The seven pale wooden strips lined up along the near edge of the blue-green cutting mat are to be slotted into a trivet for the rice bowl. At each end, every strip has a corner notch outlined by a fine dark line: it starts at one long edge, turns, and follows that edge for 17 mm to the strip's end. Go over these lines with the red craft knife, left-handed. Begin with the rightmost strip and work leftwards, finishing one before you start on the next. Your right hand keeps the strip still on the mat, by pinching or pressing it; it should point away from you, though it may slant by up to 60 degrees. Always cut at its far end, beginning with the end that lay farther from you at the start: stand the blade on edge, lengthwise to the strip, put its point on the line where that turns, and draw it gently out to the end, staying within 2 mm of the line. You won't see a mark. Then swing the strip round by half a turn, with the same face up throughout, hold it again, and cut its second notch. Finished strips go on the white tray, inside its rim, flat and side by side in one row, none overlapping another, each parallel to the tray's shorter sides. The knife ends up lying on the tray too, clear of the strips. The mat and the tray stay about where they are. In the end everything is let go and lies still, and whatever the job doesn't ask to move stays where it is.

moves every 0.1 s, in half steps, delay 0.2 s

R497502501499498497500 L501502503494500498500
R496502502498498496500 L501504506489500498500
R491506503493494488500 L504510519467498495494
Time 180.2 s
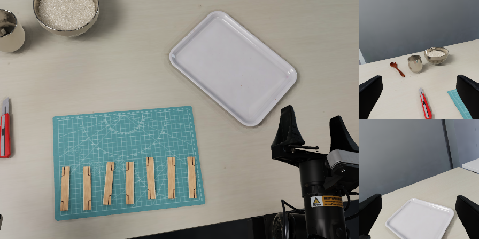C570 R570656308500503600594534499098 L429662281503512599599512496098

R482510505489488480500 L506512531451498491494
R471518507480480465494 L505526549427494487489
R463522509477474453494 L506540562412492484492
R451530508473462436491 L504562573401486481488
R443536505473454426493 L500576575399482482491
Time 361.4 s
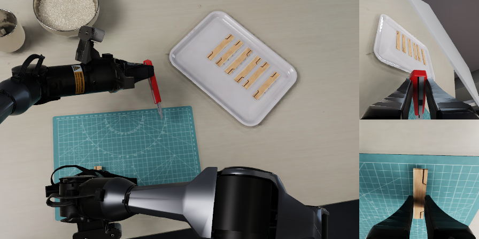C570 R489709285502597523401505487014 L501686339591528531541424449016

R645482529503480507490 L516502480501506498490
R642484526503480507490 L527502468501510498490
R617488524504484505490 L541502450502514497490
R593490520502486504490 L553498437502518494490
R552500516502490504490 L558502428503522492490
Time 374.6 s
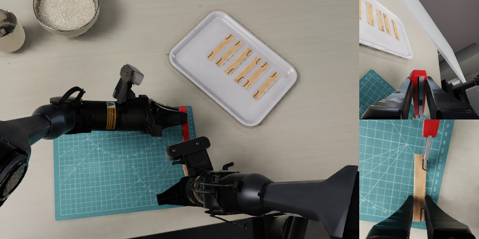C570 R526712285495597524596498527014 L520693318597522511524423441016

R503504495 L493504514
R503504495 L493504514
R503504495 L493502514
R502504497 L493502514
R503504495 L493504514
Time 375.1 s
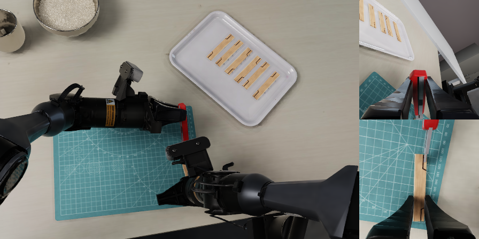C570 R526712285495597524596499527014 L519693319597522511524423441016

R503504495 L493504514
R503504495 L493504514
R503504495 L494502513
R503504495 L493502510
R503504495 L494504508
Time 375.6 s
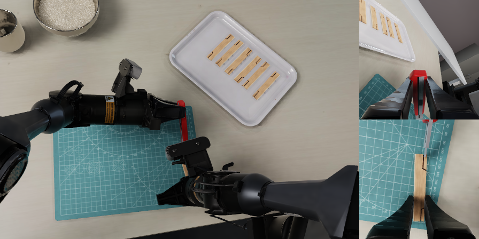C570 R526712285495597524596499527014 L519693321597521511524423441016

R503504495 L496504507
R503504495 L496502507
R503504495 L497502505
R503504495 L497500505
R503504495 L498500503
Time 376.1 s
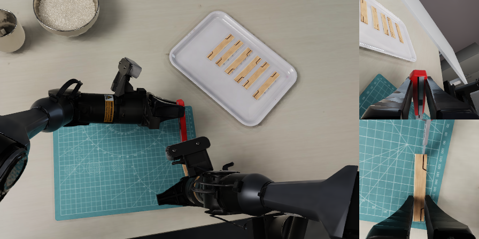C570 R526712285495597524596499527014 L518693321597522511524423440016

R503504495
R503504495
R503504495
R503504495
R503504495
R503498495 L490494510502496501490
R503492495 L481488521501494503490
R503464495 L464476538499486504490
R504438498 L451464551499482504490
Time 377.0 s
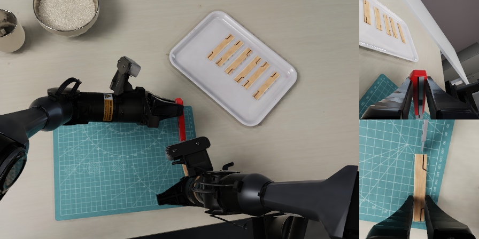C570 R526712285495597524596498528014 L517693323596523512526423441016

R503434509500504500490 L443460558501478503490
R503442521500508500490 L441464562501478503490
R505464549500518500490 L446472555501478503490
R508478573502524501490 L452478549499480504490
R511488609501536503490 L468482534501486503490
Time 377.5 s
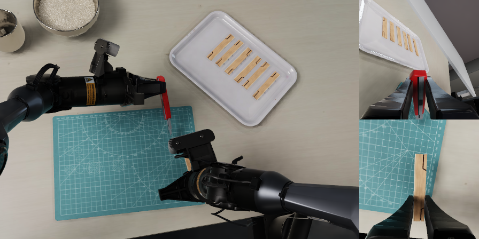C570 R527702290496597524598499521014 L505689336592527527538424448016

R514494633500542500490 L480484523502492501490
R514496654499550502490 L490486510
R514494664502552501490 L498486503
R515494670502554501490 L500488500
R519494670500556500490 L500488500
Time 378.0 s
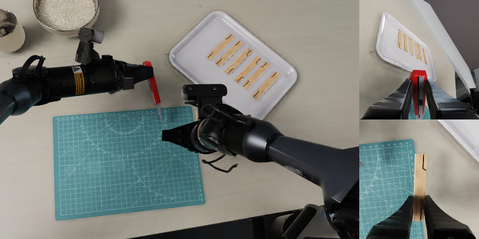C570 R530702319504597524599499488014 L501688339591528531541424450016

R522494670500558500490 L500488500
R523494668500560500490 L500488500
R521494657500556500490 L502490501
R520494644500552500490 L500494500
R516494615500544500490
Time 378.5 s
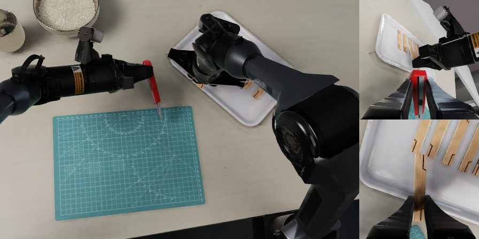C570 R533703354513597521588498452014 L501686339591528532541424449016

R515494592499536502490
R509500557499526502490
R505508535499516502490
R503516514499510502490
R500522507
